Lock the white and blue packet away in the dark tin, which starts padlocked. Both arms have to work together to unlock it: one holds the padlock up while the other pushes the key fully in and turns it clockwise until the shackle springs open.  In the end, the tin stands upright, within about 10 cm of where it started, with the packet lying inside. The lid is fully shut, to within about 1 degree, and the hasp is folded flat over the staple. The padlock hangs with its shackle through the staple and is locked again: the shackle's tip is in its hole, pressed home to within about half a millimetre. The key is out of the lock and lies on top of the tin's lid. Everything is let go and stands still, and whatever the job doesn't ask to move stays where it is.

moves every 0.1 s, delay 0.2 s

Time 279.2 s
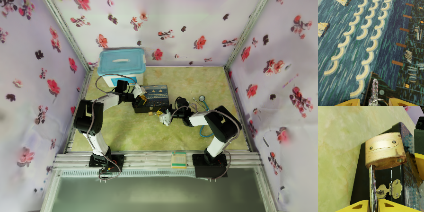C560 R492715361409535521483421558004 L477709387578557526536492407019

R501501504530499500500 L499504516504495504500
R500500505528499501500 L499504516504495504500
R500501508524500501500 L499504515504495504500
R500502509521500501500 L499504515504495504500
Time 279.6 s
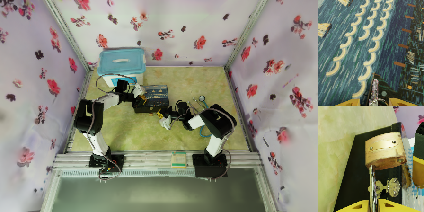C560 R492717362409531527481410539004 L477709388578557526536492407018

R500502510518500501500 L499504515504495504500
R501501510515500502500 L499504515504495504500
R500498510514500502500 L498504515504495504500
R500493510511501502500 L498504513504495503500
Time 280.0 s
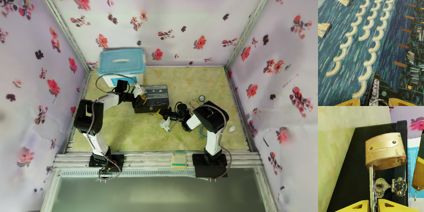C560 R491721364408526530480405522004 L477709388578557526536492407018

R500490511511501503500 L497504510503496503500
R499492511511501503500 L497504508502496503500
R500495510509501502500 L497504506501497502500
R501496509508501501500 L497504506501497502500
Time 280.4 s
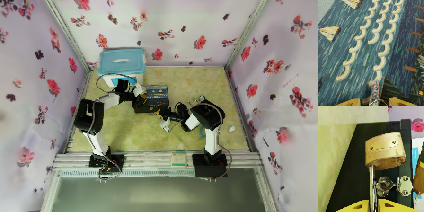C560 R491722366408524532480403515004 L477709390577557529538495408018

R501493509508501502500 L497504506501497502500
R501493508508501502500 L497504506501497502500
R501495507506501502500 L498504506501497502500
R501494505505500501500 L498504505501497502500
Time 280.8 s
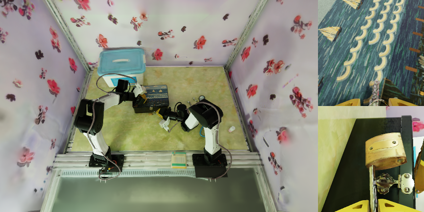C560 R491723367408522533480403511004 L477709390577557529538495408018

R501494505505501501500 L497504505501498502500
R501494504505500501500 L497504505501498502500
R501494503504500501500 L497504505501498502500
R501494503504500502500 L497504505501498502500
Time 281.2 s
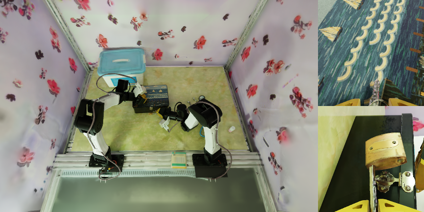C560 R491723368408522533480402510004 L477709390577557529539495408018

R501494503504501502500 L497504505501498502500
R501494503504501502500 L497504505501498502500
R501495503503500501500 L497504505501498502500
R501495503503500501500 L497504504501498502500
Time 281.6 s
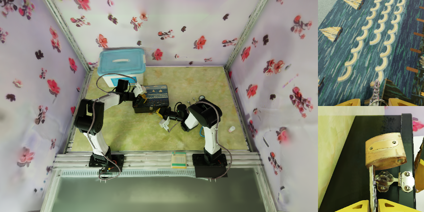C560 R491723368408521533481402509004 L477709390577557529539495408018

R501496503503500501500 L498503502
R501496503503500501500 L498503502
R501496503503500501500 L498503501
R501496502 L498503501
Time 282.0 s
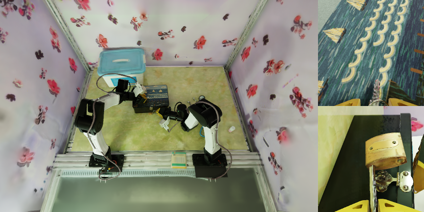C560 R491722368408521534481402508004 L477709391577557530539496408018

R501496502 L498503501
R501496502 L498503501
R501496501 L498503501
R501496501 L498503501
R500496501 L498503501
R500496501 L498503500
R500496501 L499503500
R500496501 L499503499
R500496501 L499503499
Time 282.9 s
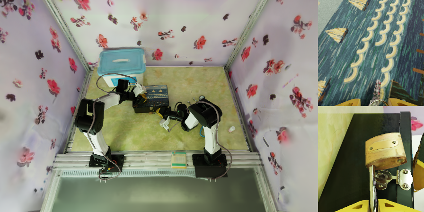C560 R491722369408521534481402508004 L477709391576557531540497408018

R500497501 L499503499
R500498501 L499503499
R500499500 L499503498
L499503498
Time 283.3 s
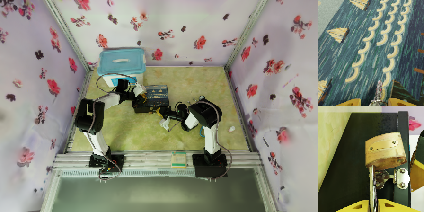C560 R491722369408520534481402507004 L477709391576557531540497408018

L499503498
L499503498499500501514
L499503498499500501514
L499503498499500500510
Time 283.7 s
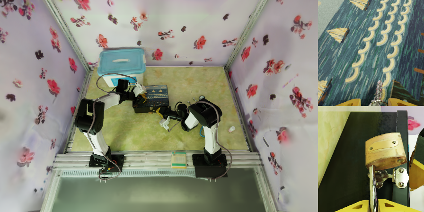C560 R491721369408519534482402506004 L477709391576557531540497408019

L499503498
L499503498
L499503498
L499503498
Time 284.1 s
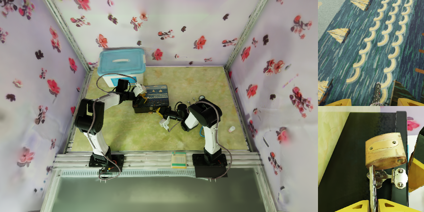C560 R491721369408519534482402506004 L477709391576557532540498408030

L499503498
L491497497
L484492496500500500500
L475489491503503498500
L465486487506504496500
L459486478511508492510
L461484470515511489510
L475485472514512490505
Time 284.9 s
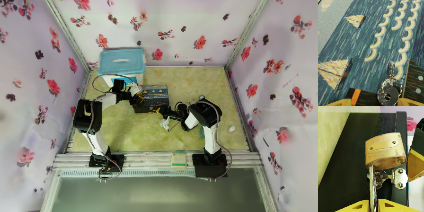C560 R491721369408519534482402506004 L469709392576555535541501409033

L478485473517514490506
L476484472520515489506
L479485475517512490500
L482489475517512490500
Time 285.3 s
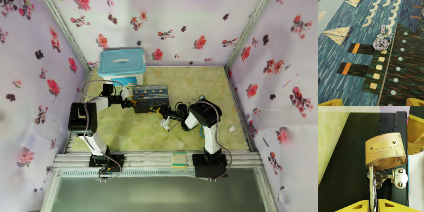C560 R491721369408519534482402506004 L458708386582545535536507407044

L486492474518513490500
L492498475517513489500
L499504478515512488500
L508506480513511488500
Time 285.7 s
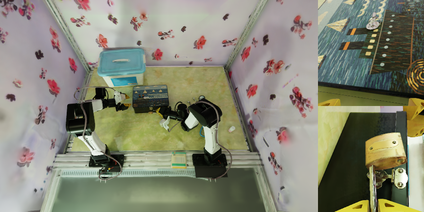C560 R491721369408519534482402506004 L450709382586538535531518407045

L509502485513509489500
L508495491514508490500
L506488495514507491500
L506487496513507491500
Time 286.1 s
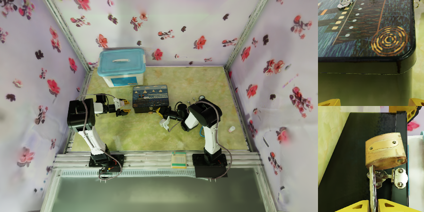C560 R491721369408519534482402506004 L449717377590532531526520406045

L507488494511506491500
L507490493510506492500
L507490492509506492500
L506487494507506492500
